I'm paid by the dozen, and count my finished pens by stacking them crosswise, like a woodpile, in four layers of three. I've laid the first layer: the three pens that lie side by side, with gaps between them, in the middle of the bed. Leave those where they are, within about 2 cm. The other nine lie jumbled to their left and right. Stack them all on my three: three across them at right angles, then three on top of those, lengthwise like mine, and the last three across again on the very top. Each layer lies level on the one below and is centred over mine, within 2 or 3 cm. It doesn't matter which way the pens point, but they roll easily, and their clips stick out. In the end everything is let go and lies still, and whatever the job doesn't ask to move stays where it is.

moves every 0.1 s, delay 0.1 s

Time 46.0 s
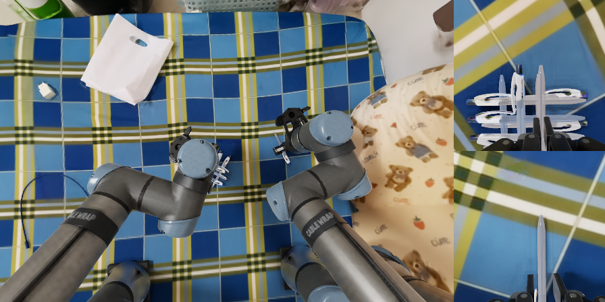C584 R558674272501600499592499540023 L487668257500600501546500589007

R499511503 L497509501
R499507501 L498506501
R500504500500500500478 L498504500500500500514
R500502500500500500478 L498502500500500500508
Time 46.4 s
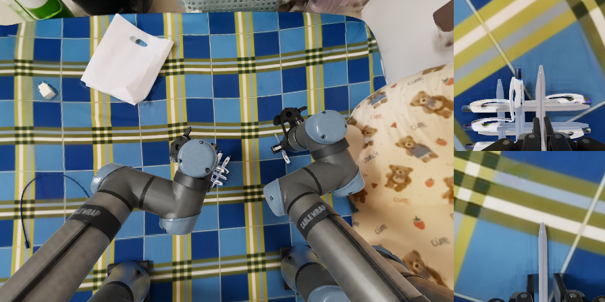C584 R557677273501600499592499540023 L486671257500600501546500589007

R500498499500500500478 L499497500500500500508
R500495499 L499492500500500500508
R499482499500500500493 L497474500
R497470499500500500493 L496456500
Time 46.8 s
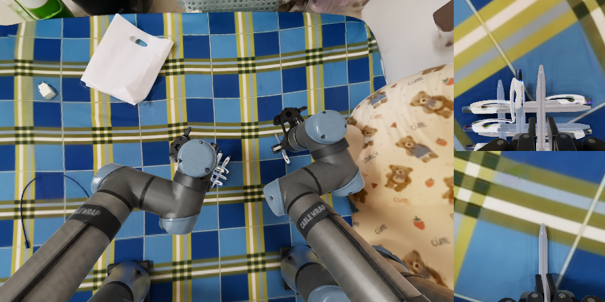C584 R557677273501600499592499540007 L486670257500600500546500589015

R480457496500498500493 L482440498
R464448493500495500493 L467429495
R439449486500487500493 L444430491
R420452481500479500493 L425435488
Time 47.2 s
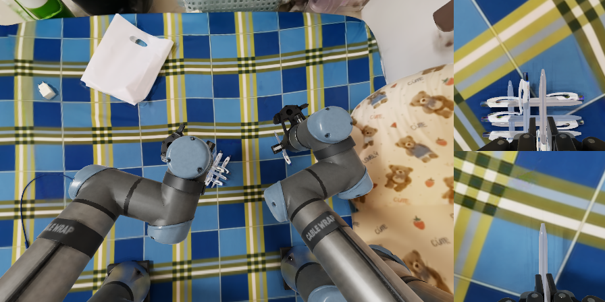C584 R553668272501600499591499542007 L482658256500600500546500589015

R405465477501472501493 L411452486
R395476475501466501494 L402469483
R390486473501463501494 L398482482
R388492472501461501494 L396491482
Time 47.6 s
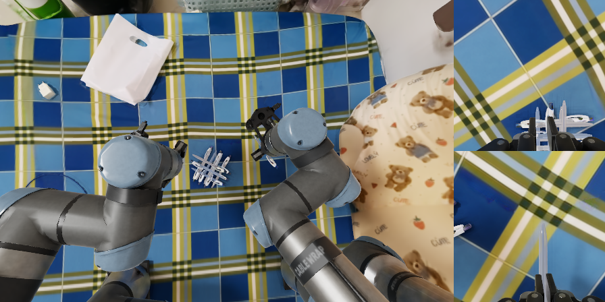C584 R532659267501600499580499559007 L462645254500600501546500589015

R394496473501463501494 L395496481
R401499475500465501494 L395499481
R423500480500473500494 L402500482
R444500485500480500494 L409500483499500500500
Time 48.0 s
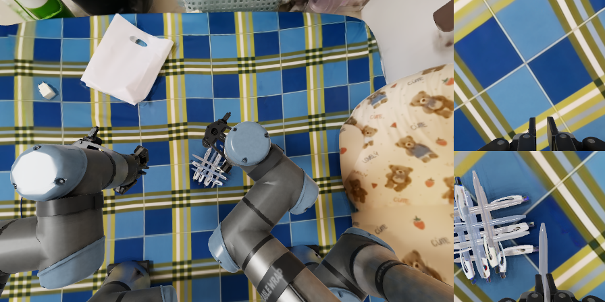C584 R507658262500600500558500581007 L437643250500600501546500589015

R465500490500488500494 L430500487
R480500494500493500494 L449500490
R489500497500497500494 L469500493
R494500499 L482500496
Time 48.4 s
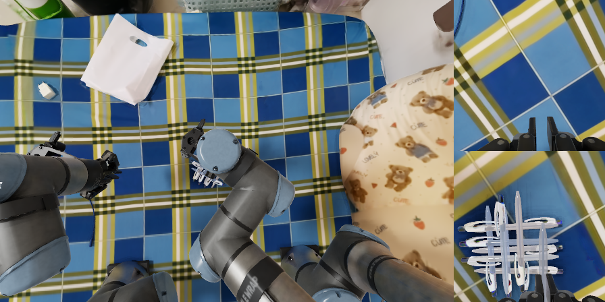C584 R497658259500600500548500588007 L419644247500600500546500589015

R497500500 L491500497
R498500500 L495500498
L498500499
hold
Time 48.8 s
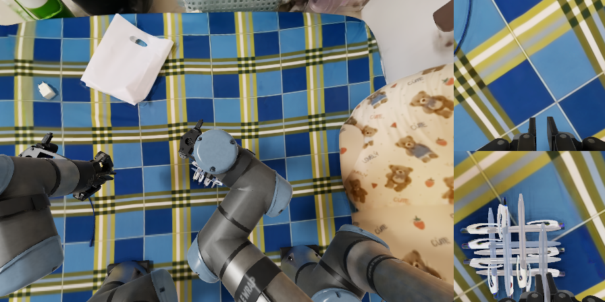C584 R496658259500600500547500588007 L415644247500600500546500589015

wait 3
R498505501
R496511502
R489520506500500501494
R482527509
R479531510501499502494
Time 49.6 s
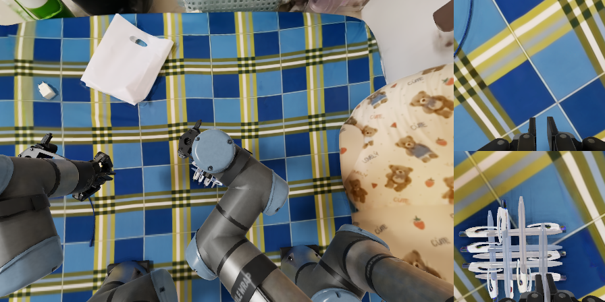C584 R494660259500600500547500588007 L415644247500600500546500589015

R478532511
R483529508
R489525506
R494519503
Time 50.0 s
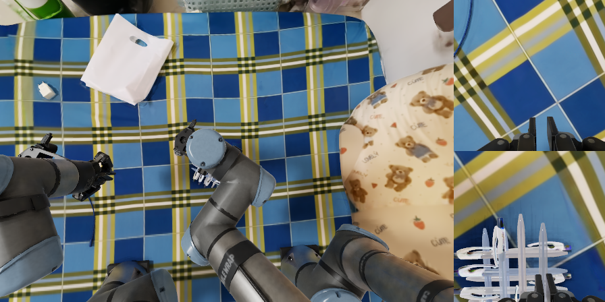C584 R490667262499600501547500589007 L415644247500600500546500589015

R497513502
R499509500
R500506500
R501504499500500500514
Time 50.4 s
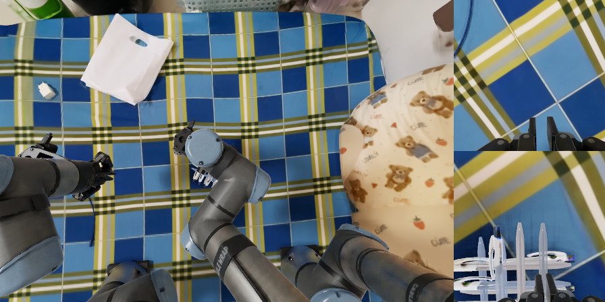C584 R488671262499600501546500589007 L415644247500600500546500589015

R501502499500500500509
R501496499500500500509
R501490499500500500509
R502466499
